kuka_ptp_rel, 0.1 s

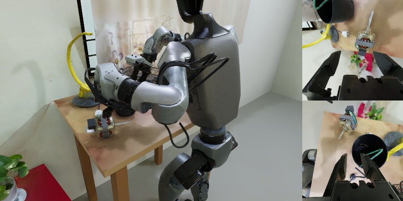R joints -90 -9 49 -7 45 78 29, 204 137 137, -4 58 -81, 99 11 3, 31. L joints 47 47 64 -28 9 -34 -63, 139 303 138, 56 -12 -82, -79 22 -57, 80. Camera -402 533 461, 69 -55 -47, -62 -78 0

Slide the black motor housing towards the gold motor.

R: PTP_REL {A1 0.84, A2 0.70, A3 1.34, A4 1.00, A5 -0.75, A6 -1.57, A7 -0.23}
R: GRIP(30.4)
L: GRIP(81.8)
